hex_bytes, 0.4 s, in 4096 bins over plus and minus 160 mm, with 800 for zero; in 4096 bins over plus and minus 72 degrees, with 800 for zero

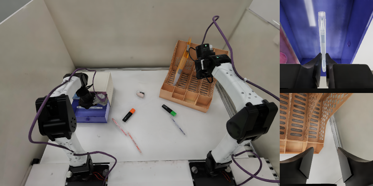R 381 532 551, 52 61 60, 84 -48 -24, 54. L -314 711 459, 13 99 3, -2 3 -100, 10. Camera 795, 0 78 62, 100 0 0

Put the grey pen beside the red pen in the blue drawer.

8008008008008008006957D18C2A157AD80F7F3FFF
